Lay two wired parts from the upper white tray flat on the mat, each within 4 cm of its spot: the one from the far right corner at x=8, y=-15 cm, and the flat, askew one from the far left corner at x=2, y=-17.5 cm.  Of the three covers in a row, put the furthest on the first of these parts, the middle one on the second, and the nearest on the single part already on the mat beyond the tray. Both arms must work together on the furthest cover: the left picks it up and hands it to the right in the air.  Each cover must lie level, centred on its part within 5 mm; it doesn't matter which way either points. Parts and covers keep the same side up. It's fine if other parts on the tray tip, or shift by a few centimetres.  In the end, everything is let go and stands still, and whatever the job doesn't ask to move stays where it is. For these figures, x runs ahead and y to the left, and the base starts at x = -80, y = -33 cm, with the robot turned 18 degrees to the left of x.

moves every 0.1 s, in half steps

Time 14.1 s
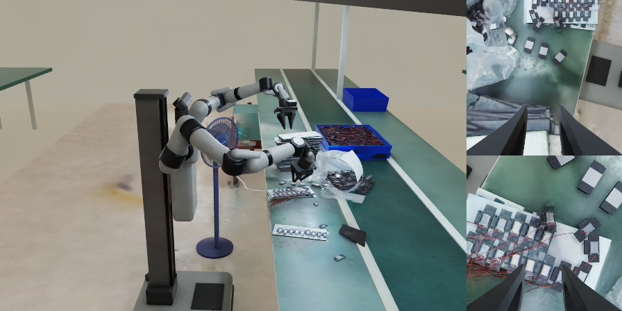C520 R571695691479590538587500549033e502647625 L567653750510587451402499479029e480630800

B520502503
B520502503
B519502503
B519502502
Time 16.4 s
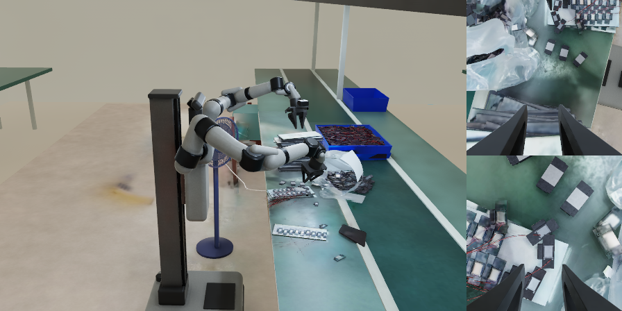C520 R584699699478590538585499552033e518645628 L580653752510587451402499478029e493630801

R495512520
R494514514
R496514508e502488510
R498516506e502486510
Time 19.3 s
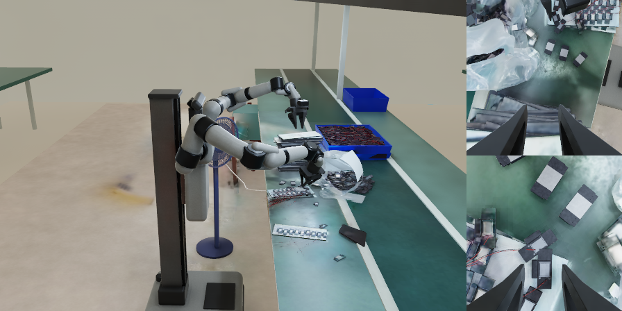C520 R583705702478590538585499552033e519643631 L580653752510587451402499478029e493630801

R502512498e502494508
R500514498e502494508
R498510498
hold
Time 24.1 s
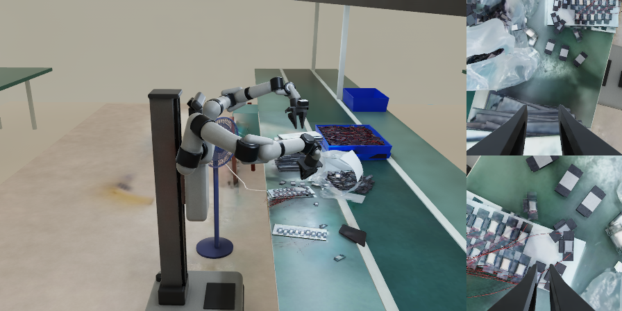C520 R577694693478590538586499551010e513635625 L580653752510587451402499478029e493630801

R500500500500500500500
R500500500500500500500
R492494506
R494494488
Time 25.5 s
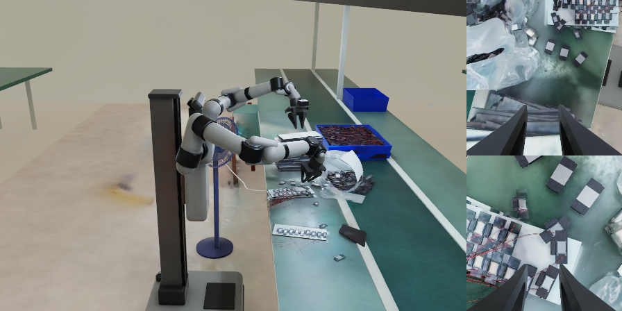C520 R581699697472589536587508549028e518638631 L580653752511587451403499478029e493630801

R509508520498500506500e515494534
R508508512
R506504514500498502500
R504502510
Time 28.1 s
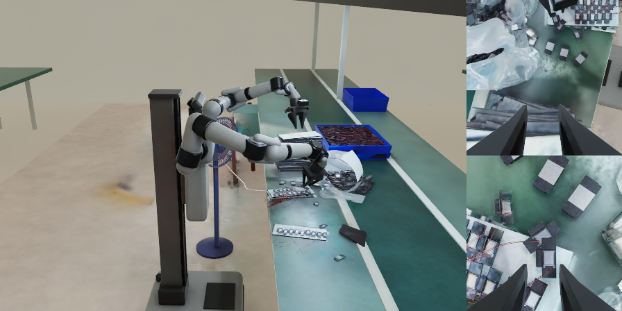C520 R583705700469588535586511549029e521638637 L580653752511587451403499478029e493630801

R496506512
R496510510500498500500
R496514506
R496514502
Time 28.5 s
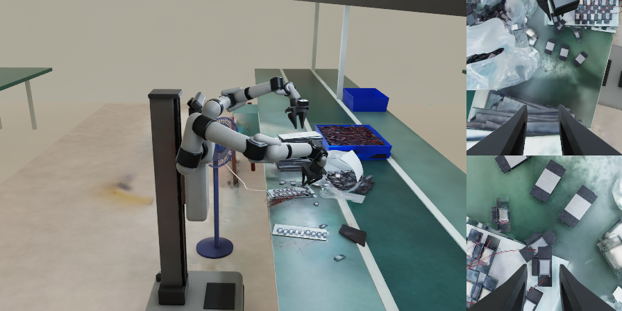C520 R583705703469588535586510550029e521638638 L580653752511587451403499478029e493630801

R498514498e500494508
R498514498e500494510
R498508498
hold
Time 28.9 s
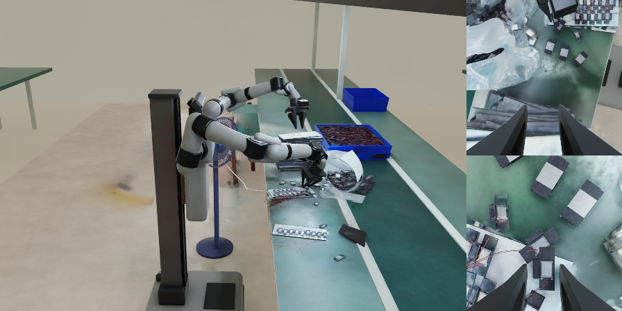C520 R583707702469588535586511550029e522638639 L580653752511587451403499478029e493630801

hold
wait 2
R500504502
R498504502
R498506500
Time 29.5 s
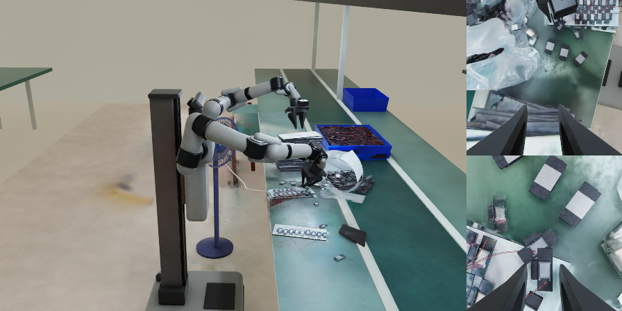C520 R583707703469588535586510550029e522638639 L580653752511587451403499478029e493630801

R500506498
R500504498
hold
hold
R500504498
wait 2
R498504498
R498506498
R498506498
R498508498
R498506498
R498506498
R498504498
R498504498
R498504498
R498504498
R498504498
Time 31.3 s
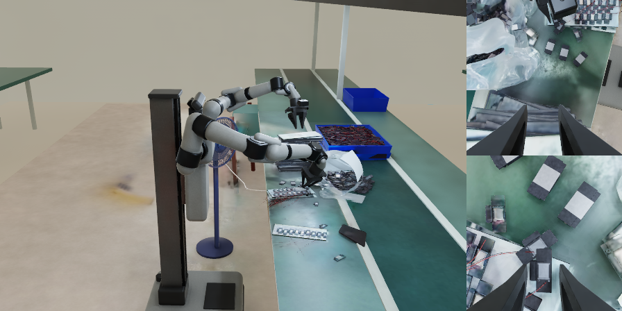C520 R583707703469588535586510550029e522638639 L580653752511587451403499478029e493630801

R498504498
R498504498
hold
hold
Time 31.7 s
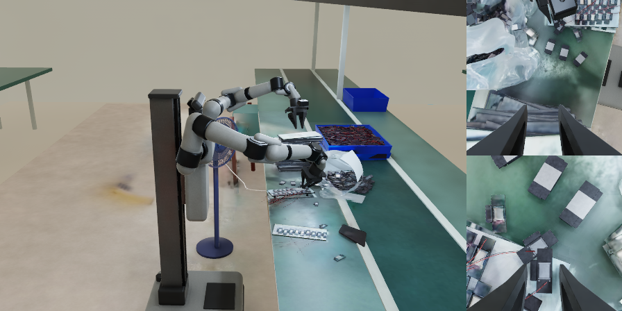C520 R583708703469588535586510550029e522638639 L580653752511587451403499478029e493630801

hold
hold
R500500500500500500483
R500500500500500500483
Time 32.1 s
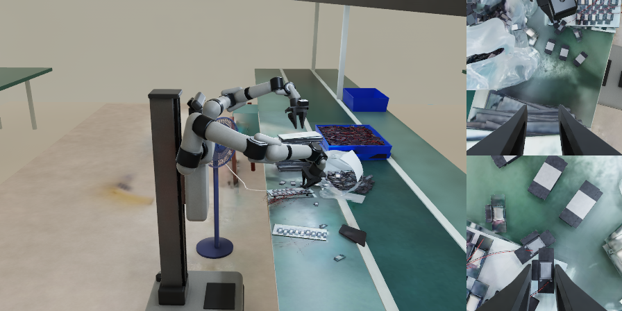C520 R583708703469588535586510550021e522638639 L580653752511587451403499478029e493630801

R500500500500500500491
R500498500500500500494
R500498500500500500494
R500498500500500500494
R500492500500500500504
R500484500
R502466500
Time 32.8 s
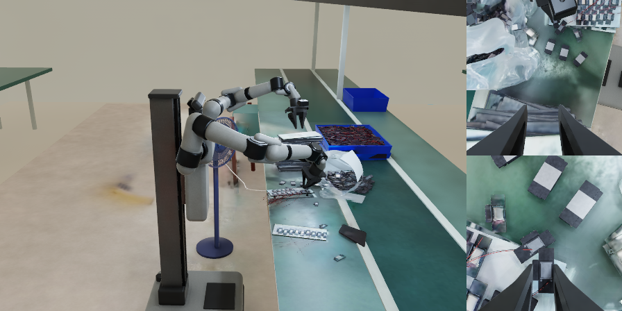C520 R582708703469588535586510550018e521638639 L580653752511587451403499478029e493630801

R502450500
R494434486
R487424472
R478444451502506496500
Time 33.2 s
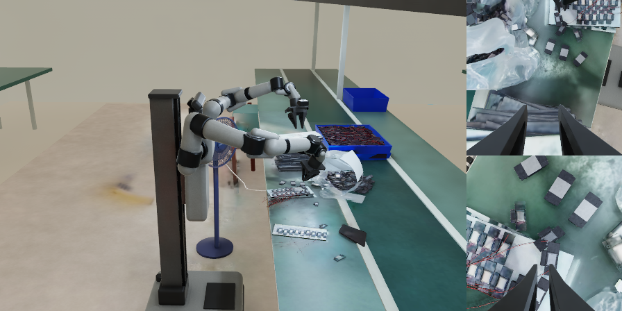C520 R580697700469588535585510551010e518632636 L580653752511587451403499478029e493630801

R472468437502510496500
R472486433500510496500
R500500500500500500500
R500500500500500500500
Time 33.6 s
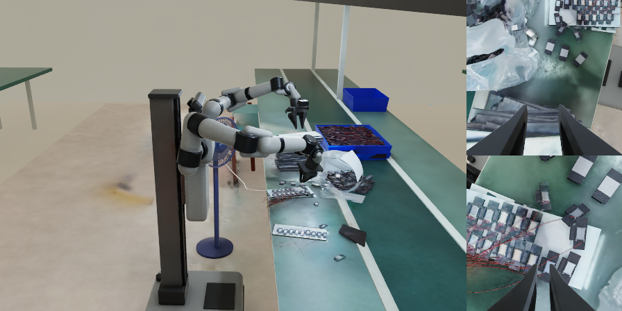C520 R576696692471589536587509548011e513628628 L580653752510587451402499478029e493630801

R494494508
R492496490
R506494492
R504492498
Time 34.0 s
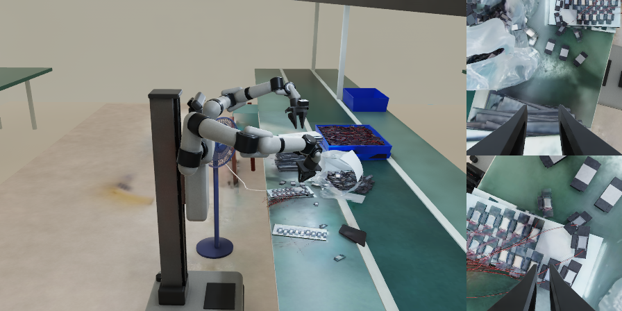C520 R575696692470589535587510549011e513629628 L580653752511587451403499478029e493630801

R504494502
R504492502
R506494506
R508496510502504496500
R517500517502508492509
R521506525502512492509
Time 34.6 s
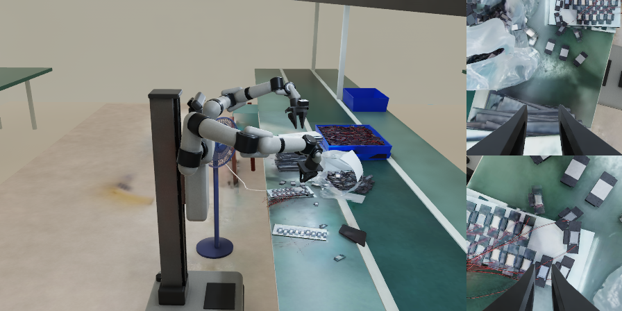C520 R578697693475589537589507545016e513629629 L580653752511587451403499478029e493630801

R519510533504512490514
R517510533504510490510
R509506522502506494505
R507508518502504498500
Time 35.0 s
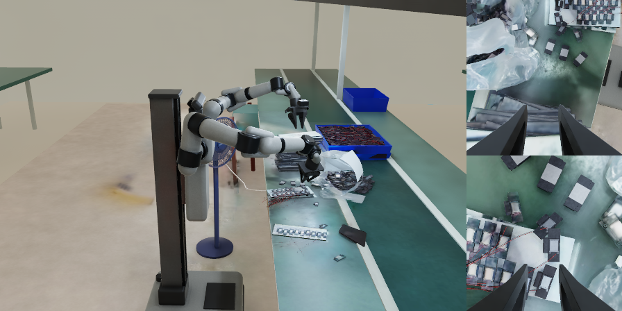C520 R581699697482590540592501540028e514629630 L580653752511587451403499478029e493630801

R509510518502504498500
R509510518502504498500
R506504510
R506506504
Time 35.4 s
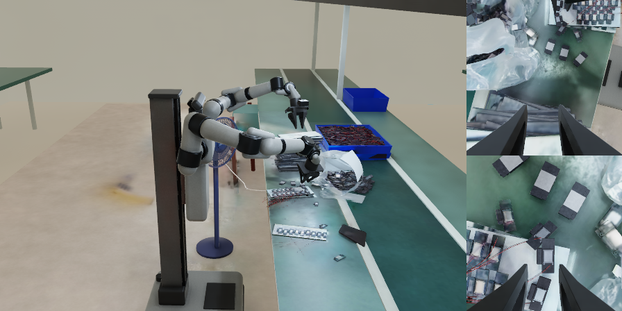C520 R581700700483590541592500539028e515631631 L580653752511587451403499478029e493630801

R506510502
R506514504
R504508504
R504504504
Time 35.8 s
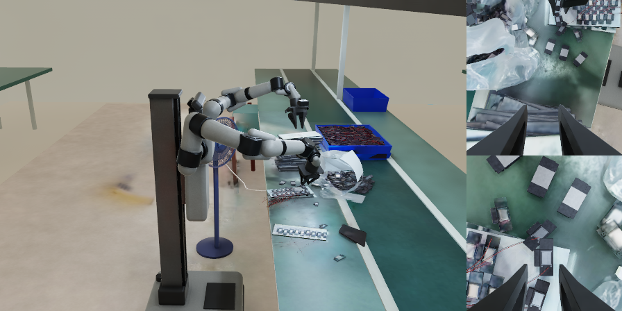C520 R582703700483590541592500538028e516632632 L580653752511587451403499478029e493630801

R504504502
R502502502
hold
R502498502
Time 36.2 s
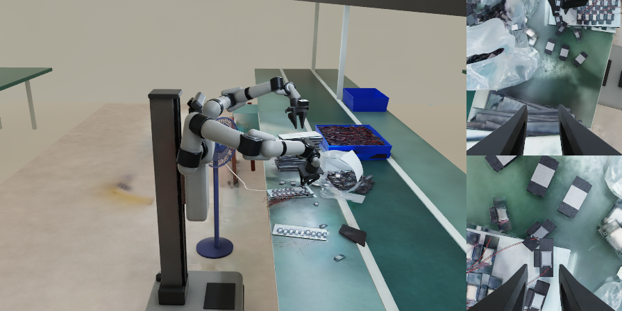C520 R582704700483590541592500538028e516632632 L580653752511587451403499478029e493630801

R504496502
R504496502
R502496502
R502496502
R502496502
R504496502
R504496502
R502498502
R502498502
R502496502
R502496502
R502496502
R502498502
R502496502
R502496502
R502498502
R502496502
R502496502
R502498502
R502496502
R502498502
R502498502
R500498506
R498500508
R498504510
R498508510
R496512508
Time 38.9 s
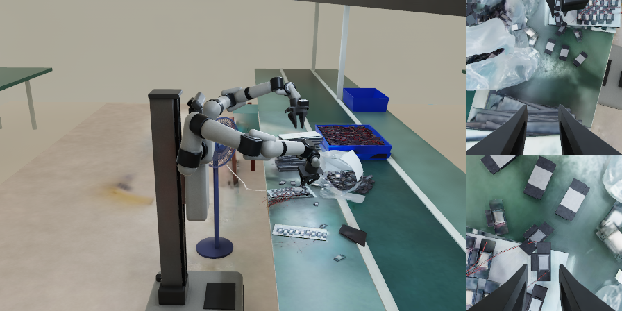C520 R582704701484590541593499538028e516633632 L580653752511587451403499478029e493630801

R496514506
R500512502
R500510504
R500508504
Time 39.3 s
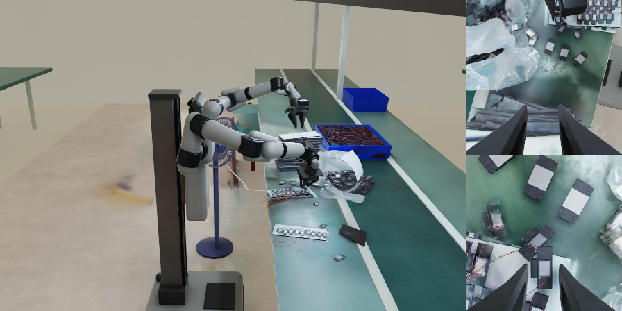C520 R581707702483590541592500538028e517634632 L580653752511587451403499478029e493630801

R500506502
R500504502
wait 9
R500502500
hold
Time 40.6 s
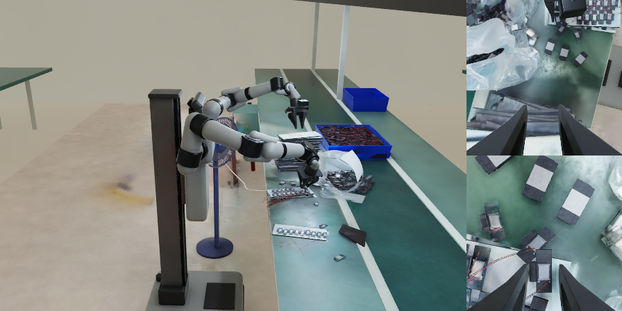C520 R581707702484590541592500538028e517634632 L580653752511587451403499478029e493630801

hold
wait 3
R500500498500498500495
R500500498500498500495
R500500500500498500492
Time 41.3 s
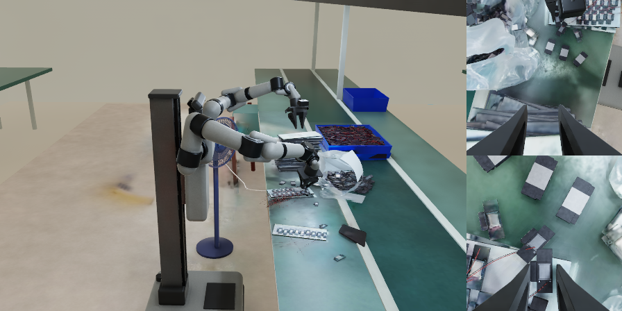C520 R581708702484590541593499538022e517634633 L580653752511587451403499478029e493630801

R500500500500500500492
R498500500500498500492
R498500500500498500493
R498500500500498500495
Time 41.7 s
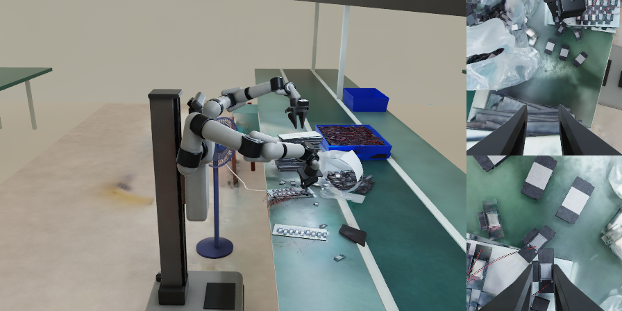C520 R582708702484590541593499538018e517634633 L580653752511587451403499478029e493630801

R498500500500500500495
R498500500500500500506
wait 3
R498492500
R498486500
R498468500
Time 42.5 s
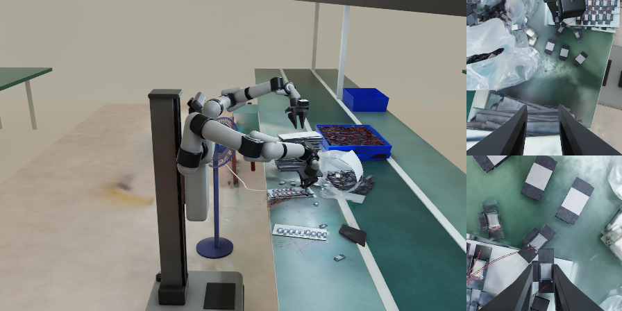C520 R582708702484590541592499538018e517634633 L580653752511587451403499478029e493630801

R498452500
R492436486
R487428472
R478444451
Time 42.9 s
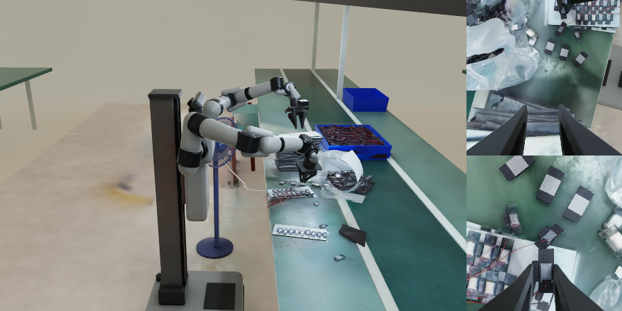C520 R579698699484590540592500538018e513628629 L580653752511587451403499478029e493630801

R472466437
R468480437
R464492437
R464494437
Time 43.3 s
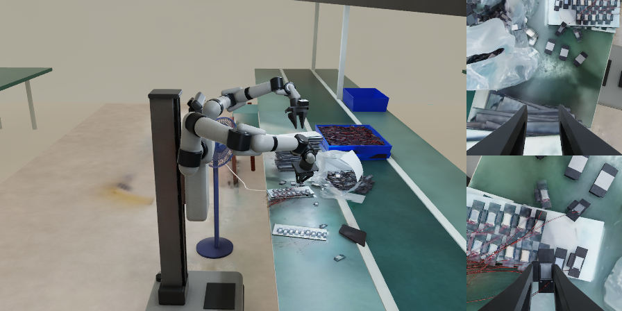C520 R572695687484590540592500538018e505624621 L580653752511587451403499478029e493630801

R464494433e450494454
R466496431e449494456
R464500431
R462502431
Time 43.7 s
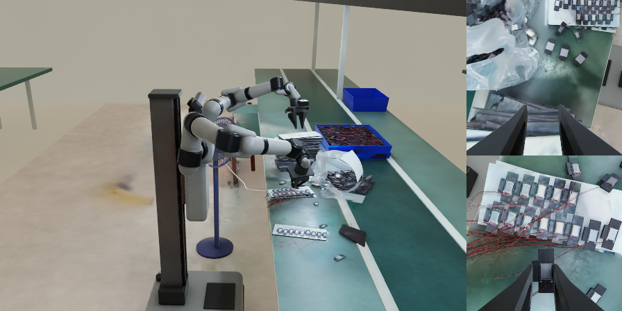C520 R567695676485590541593499538018e496623614 L580653752511587451403499478029e493630801

R462500431500502502500
R462498433
R468498441
R468504443
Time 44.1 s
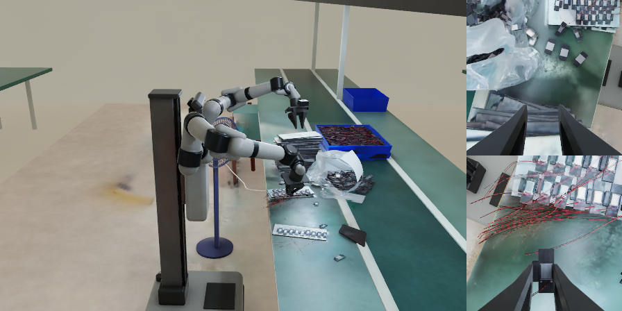C520 R559697662484590542593499536018e486621609 L580653752511587451403499478029e493630801

R466510441
R473510457
R481522469
R485530478
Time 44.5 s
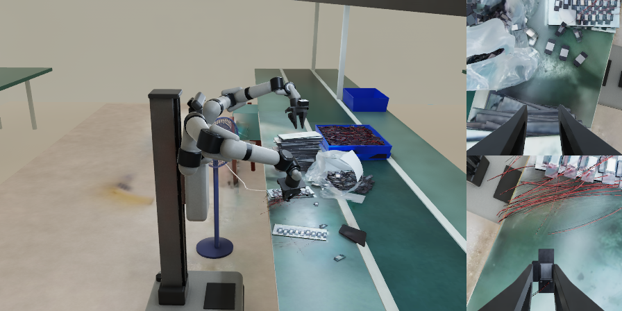C520 R555700653485590541593499537018e481621607 L580653752511587451402499478029e493630801

R485530484
R492526488
R500522494
R500522496
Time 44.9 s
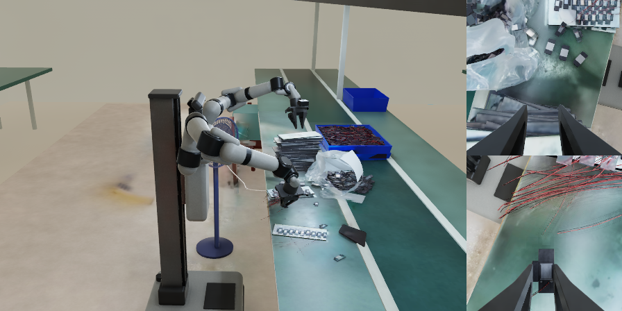C520 R553705652484590541593499537018e481623606 L580653752511587451402499478029e493630801

R498518498
R502512500
R502510500
R502512502
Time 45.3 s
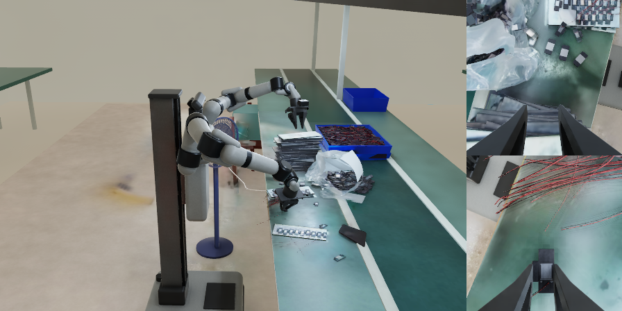C520 R553709651484590541593500536018e482624606 L580653752511587451402499478029e493630801

R500512502
R502510502e502512494
R502510502
R500502504
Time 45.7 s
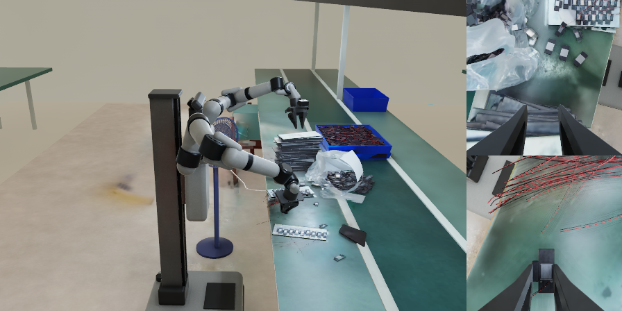C520 R553712651484590541593499537018e483626606 L580653752511587451402499478029e493630801

hold
hold
hold
R500498500500500500514
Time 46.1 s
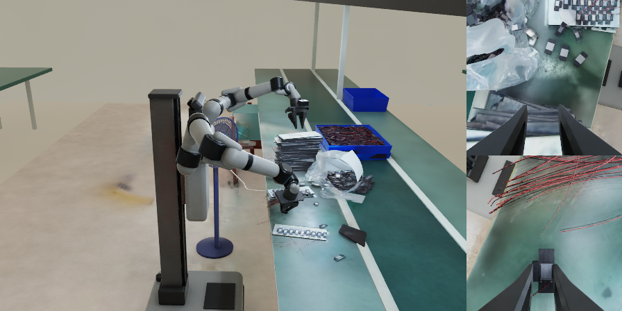C520 R553712652484590541593499537020e483626605 L580653752511587451402499478029e493630801

R498500500500500500512
R500500500500500500508
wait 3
R502492500
R502486500
R502468502
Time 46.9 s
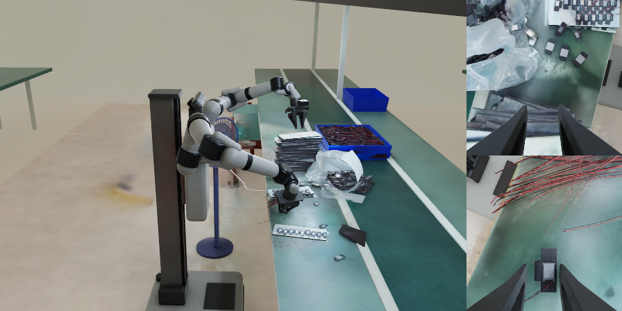C520 R552711651483590541593500537029e483626605 L580653752510587451402499478029e493630801

R502454502
R517438517500502498500
R527434533500506498500
R536452553500508498500
